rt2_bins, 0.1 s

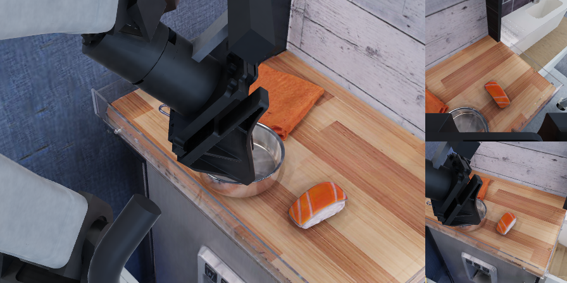R 213 11 79, 58 -49 -65, -64 -77 1, 38. Camera -107 -329 571, 45 54 -71, 77 -64 0

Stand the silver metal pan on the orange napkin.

0 130 130 120 127 129 128 127
